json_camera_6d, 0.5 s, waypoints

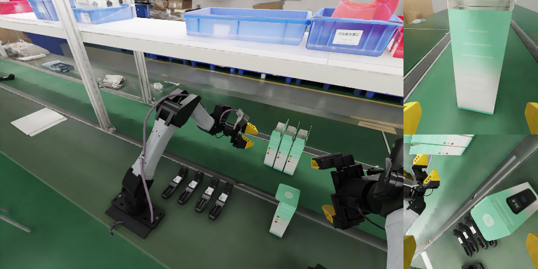R 289 124 468, -10 12 99, 21 97 -9, 93. L 228 13 871, 91 34 -23, -39 55 -74, 87. Camera 636, 0 -80 -61
{"right": {"position": [0.289, 0.124, 0.468], "rotation": [0.974, -0.194, 0.121, 0.206, 0.974, -0.095], "gripper": 0.093}, "left": {"position": [0.228, 0.013, 0.871], "rotation": [0.125, -0.765, -0.632, -0.388, 0.548, -0.741], "gripper": 0.087}}

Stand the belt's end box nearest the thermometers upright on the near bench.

{"right": {"position": [0.292, 0.124, 0.464], "rotation": [0.967, -0.242, 0.085, 0.250, 0.963, -0.101], "gripper": 0.094}, "left": {"position": [0.228, 0.013, 0.872], "rotation": [0.124, -0.763, -0.634, -0.388, 0.551, -0.739], "gripper": 0.088}}
